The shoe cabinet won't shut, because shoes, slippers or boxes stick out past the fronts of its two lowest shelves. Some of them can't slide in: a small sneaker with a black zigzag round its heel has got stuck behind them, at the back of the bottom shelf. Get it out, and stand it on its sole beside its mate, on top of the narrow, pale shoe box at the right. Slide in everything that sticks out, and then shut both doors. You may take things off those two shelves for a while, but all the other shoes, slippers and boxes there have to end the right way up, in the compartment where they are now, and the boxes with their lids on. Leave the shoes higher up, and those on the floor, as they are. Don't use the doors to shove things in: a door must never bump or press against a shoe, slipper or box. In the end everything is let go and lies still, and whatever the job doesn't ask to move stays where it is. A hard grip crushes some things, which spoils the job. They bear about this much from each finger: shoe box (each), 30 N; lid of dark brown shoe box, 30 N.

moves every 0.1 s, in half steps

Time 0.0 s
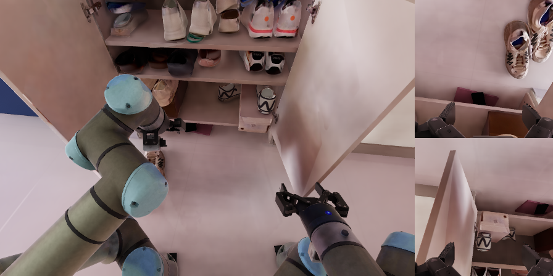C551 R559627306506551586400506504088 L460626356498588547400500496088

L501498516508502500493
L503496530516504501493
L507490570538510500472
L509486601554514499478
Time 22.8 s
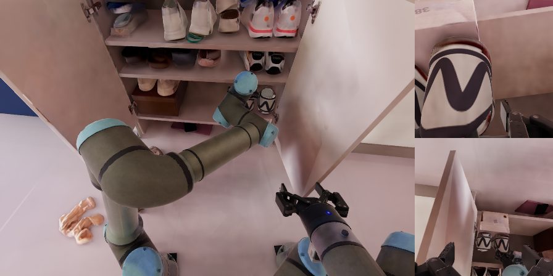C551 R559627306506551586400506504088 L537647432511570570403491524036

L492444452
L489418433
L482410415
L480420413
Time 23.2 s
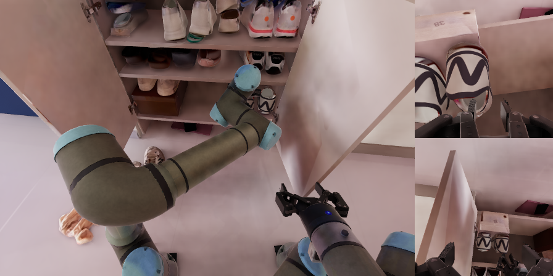C551 R559627306506551586400506504088 L535635420511570570403491524036

L463450402508500496489
L449470392514500495489
L419500392526504491487
L402508401533506489500
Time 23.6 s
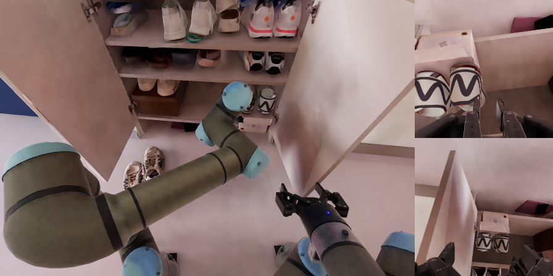C551 R559627306506551586400506504088 L525631402514562577403492525024

R488500509 L382520416531510489495
R475500519 L375518426525510489500
R438500545 L369520434516512493495
R413500564 L369522436512512493500
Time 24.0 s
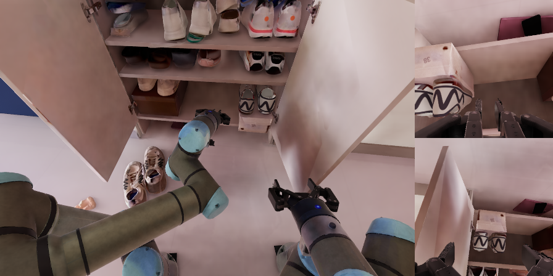C551 R553627310506551586400506504088 L503635388523549584405493530019

R400500573 L369520436508514494500
R409500570 L367518436506512494500
R439514569502510500486 L367514432504512498500
R463530574504518500486 L369514430504510498500
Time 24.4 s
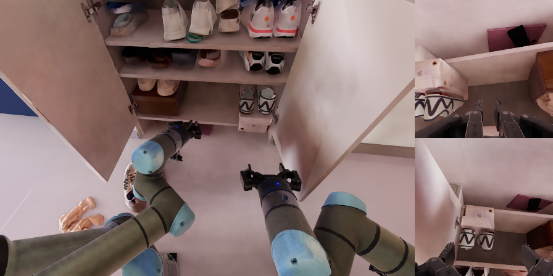C551 R538628323509550586400506507081 L479639377531546583407494537017

R498558592506528502470 L371512428502512498494
R509576609508528502483 L369510426502510498494
R524588619508530500469 L369506424500510498492
R524590619506528500484 L371506424500508500500
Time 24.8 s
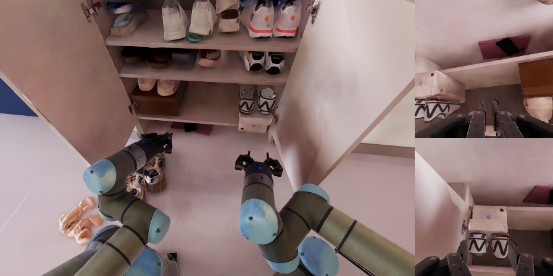C551 R540641342523546585403504525050 L456641363537545581410495543010

R528590619506528500471 L371506426500508500500
R528592619506526500484 L371504426500508500500
R528592619506526498472 L369506426500508500495
R528590619506526498485 L369502430500508500495
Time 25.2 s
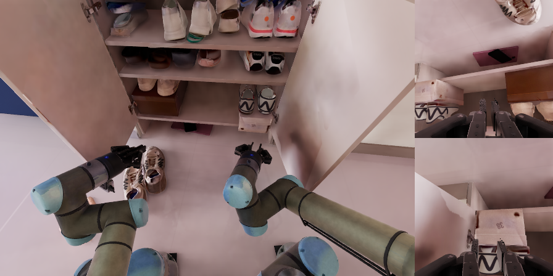C551 R545658364537543582409502540021 L433642350541546579413495548007

R528588619506528500474 L367504434500508500494
R528586619506528500486 L365504438498510500500
R528574619506528500487 L362506446498510500500
R526566619506526498500 L360504451500510500500
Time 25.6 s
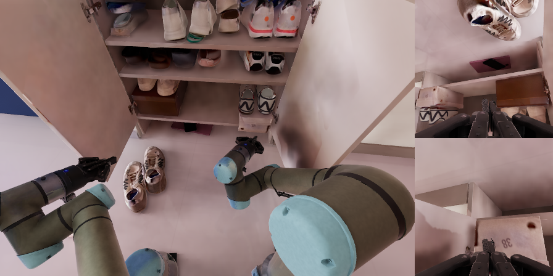C551 R549672386551540576417501556001 L408643339546546576416496554003

R521542601506520498500 L358506463500508498490
R516526581504514498500 L355506471500508498497
R511508557502508500500 L354508493498508498497
R508504544 L355508509498510498500
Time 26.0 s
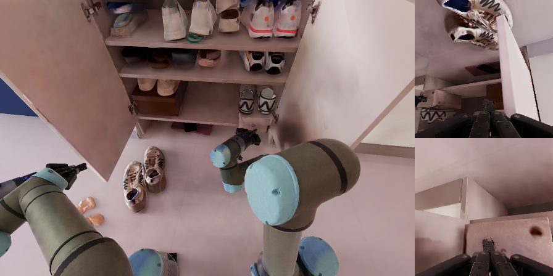C551 R552676400558538572422500562001 L382645335551546573419498558000

R508502542 L375508526496508498500
R508502546 L392508531496508498500
R510502553 L431506527
R507502554 L453502520
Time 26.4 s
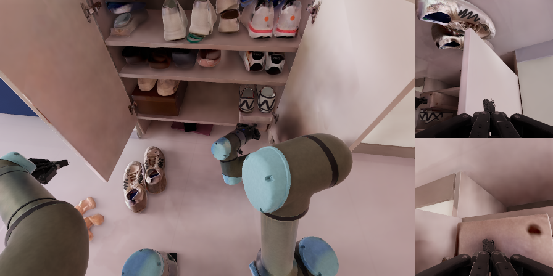C551 R554677408558538572422500563000 L365646340554547570421501561000

R507502556 L482500507
R507500556 L490498504
R507502556
R509502556
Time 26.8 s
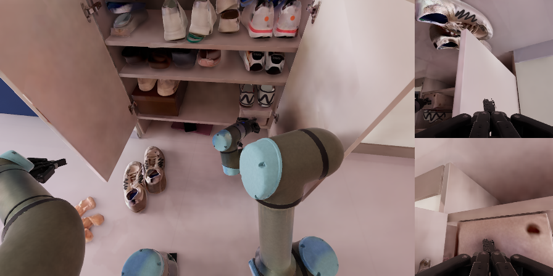C551 R555676418558538572422499563000 L363646341554547570421501561000

R508502548
R506502540
R503502522
R502502510
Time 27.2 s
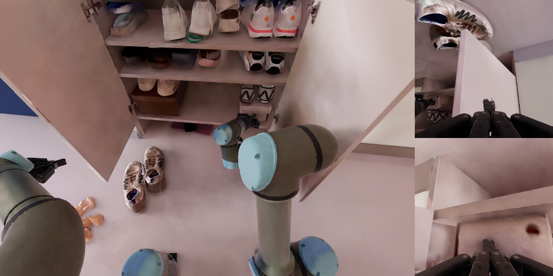C551 R556676424558538572422499563000 L363646341554547570421500561000

hold
hold
R497498484
R493496468
R486484421500496500514
